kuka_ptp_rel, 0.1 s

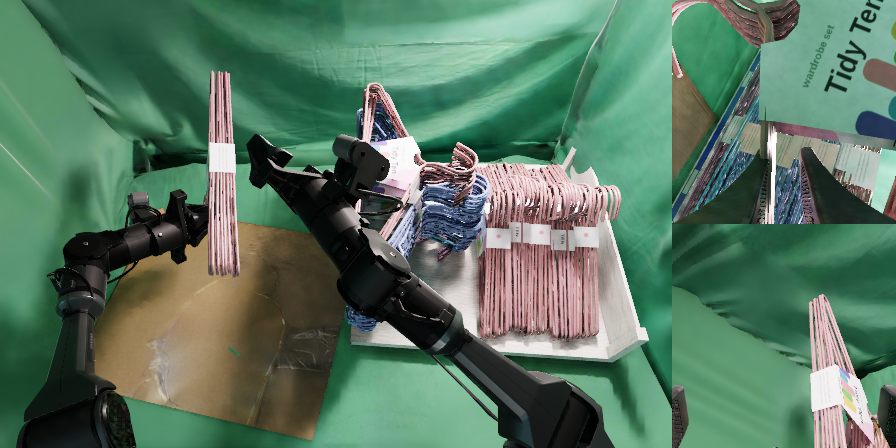R joints 55 112 -129 -44 35 95, 387 117 471, 83 54 -10, 22 -49 -84, 100. L joints 19 93 -79 -64 60 -2, 433 287 279, 68 -59 -44, 34 -27 90, 15. Camera 2 3 910, 54 8 -84, 3 -100 -8

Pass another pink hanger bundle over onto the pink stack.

R: PTP_REL {A1 -0.05, A2 -0.69, A3 1.17, A4 -0.07, A5 0.88, A6 -1.55}
R: GRIP(99.6)
L: PTP_REL {A1 0.98, A2 -0.40, A3 1.32, A4 1.38, A5 -0.33, A6 2.05}
L: GRIP(0.0)
